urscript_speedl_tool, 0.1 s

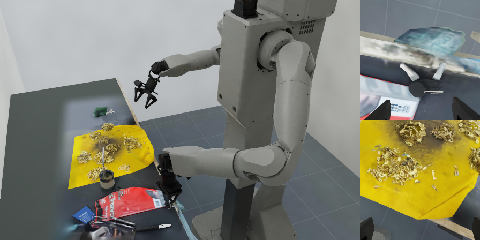R -212 963 1570, -47 76 -45, -69 0 73, 89. L -47 1086 1003, 0 100 0, 54 0 -84, 57. Base. Camera 1138, 0 57 83, 100 0 0

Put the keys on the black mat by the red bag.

speedl(in_tool([0.000, 0.000, 0.000, 0.00, 0.00, 0.00]), a=5) # right
rq_move(2) # right
speedl(in_tool([0.020, 0.002, 0.039, -0.04, 0.03, 0.01]), a=5) # left
rq_move(93) # left
set_base([0.000, 0.000, 0.00])
